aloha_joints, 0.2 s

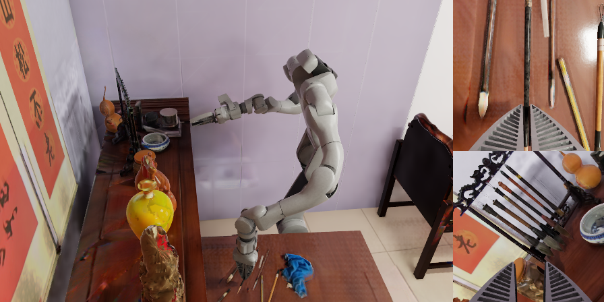R joints -97 -30 -20 -152 63 5 -53, 502 -148 487, 97 3 -25, -18 -62 -77, 37. L joints 75 64 22 -84 38 -22 -60, 322 461 58, 0 0 -100, -87 49 0, 6. Camera 517 1572 1486, -8 -82 -56, -99 10 0
[1.313, 1.120, 0.383, -1.467, 0.661, -0.379, -1.050, 0.05, -1.688, -0.519, -0.354, -2.649, 1.095, 0.083, -0.928, 0.31]

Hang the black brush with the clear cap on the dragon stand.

[1.318, 1.128, 0.378, -1.474, 0.653, -0.379, -1.056, 0.00, -1.688, -0.519, -0.354, -2.649, 1.095, 0.083, -0.928, 0.30]
